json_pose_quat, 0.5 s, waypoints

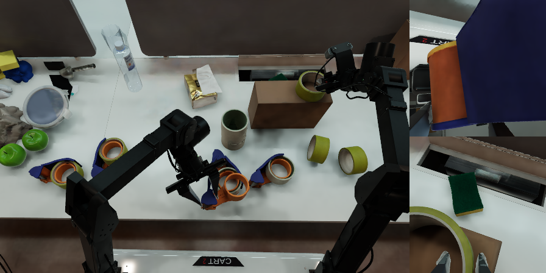R 549 -344 214, 65 24 -72, 35 -94 0, 22. L 188 18 160, -56 -40 -73, 42 -89 16, 40. Camera -2 5 852, 48 3 -88, 2 -100 -3
{"right": {"position": [0.549, -0.344, 0.214], "rotation": [0.066, -0.914, -0.163, -0.367], "gripper": 0.022}, "left": {"position": [0.188, 0.018, 0.160], "rotation": [0.152, 0.913, 0.175, -0.335], "gripper": 0.040}}

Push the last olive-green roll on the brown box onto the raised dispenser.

{"right": {"position": [0.549, -0.347, 0.217], "rotation": [0.057, -0.913, -0.158, -0.373], "gripper": 0.000}, "left": {"position": [0.189, 0.018, 0.161], "rotation": [0.153, 0.913, 0.175, -0.335], "gripper": 0.000}}
